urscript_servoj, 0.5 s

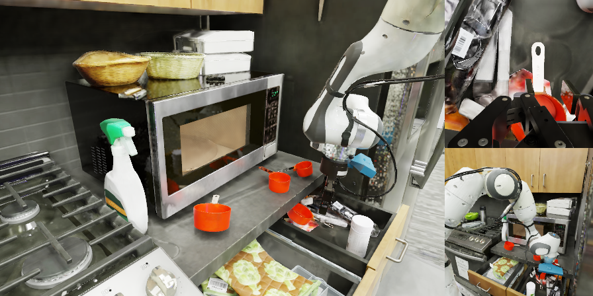R joints -36 40 2 -118 19 154 -75, 461 -296 -53, 1 15 -99, -40 91 13, 36. Camera 147 451 451, 66 -65 -38, -70 -71 1
servoj([-0.6224, 0.7056, 0.0325, -2.0676, 0.3250, 2.6848, -1.3144])
rq_move(149)

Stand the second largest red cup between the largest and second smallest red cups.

servoj([-0.6459, 0.8008, 0.0653, -2.0275, 0.3328, 2.7738, -1.3573])
rq_move(150)
